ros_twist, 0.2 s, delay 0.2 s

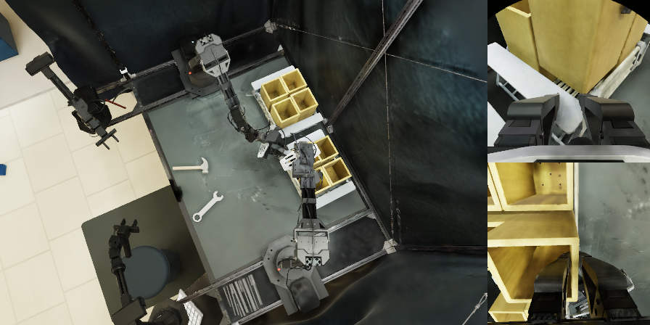R 176 -119 183, 3 0 -100, -100 -3 -3, 7. L 176 -49 98, 62 -66 -44, -73 -68 0, 20. Camera -143 -323 1426, 10 22 -97, 91 -41 0

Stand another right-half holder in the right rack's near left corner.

right_twist: {linear: {x: 0.000, y: -0.001, z: -0.023}, angular: {x: 0.00, y: 0.00, z: 0.00}}
right_gripper: {position: 0.000}
left_twist: {linear: {x: 0.002, y: -0.001, z: 0.002}, angular: {x: 0.00, y: 0.00, z: 0.00}}
left_gripper: {position: 0.020}
